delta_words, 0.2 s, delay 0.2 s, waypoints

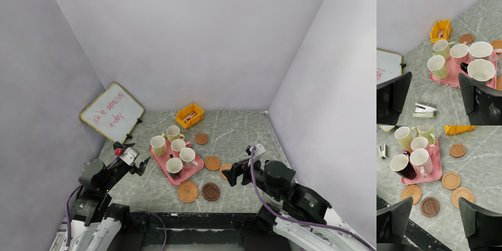R 174 576 284, -52 35 78, 85 14 50, 86. L -207 548 341, 51 8 85, 79 34 -51, 87. Camera 816, -1 75 66, 100 1 0

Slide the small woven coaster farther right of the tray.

R right 4 down 32 away 6 tipnear 18 cw 16 tipleft 1 close 6 L right 0
